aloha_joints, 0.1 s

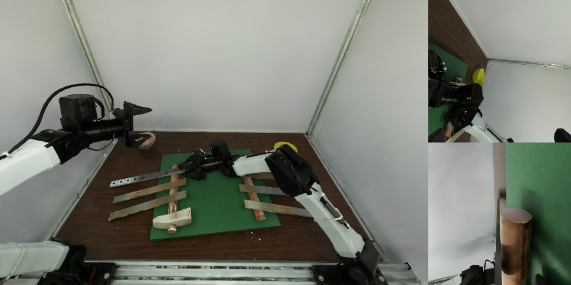R joints 44 148 105 24 -48 76, 369 137 72, -7 97 -23, 1 -23 -97, 45. L joints -14 66 58 -9 30 -81, 341 226 328, 68 -69 -25, 18 -18 97, 88. Camera -167 7 665, 77 0 -63, 1 -100 1
[-0.252, 1.145, 1.018, -0.163, 0.532, -1.413, 1.00, 0.776, 2.591, 1.826, 0.426, -0.835, 1.329, 0.51]

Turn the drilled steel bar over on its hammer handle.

[-0.252, 1.145, 1.018, -0.163, 0.532, -1.413, 1.00, 0.777, 2.584, 1.828, 0.433, -0.839, 1.329, 0.53]
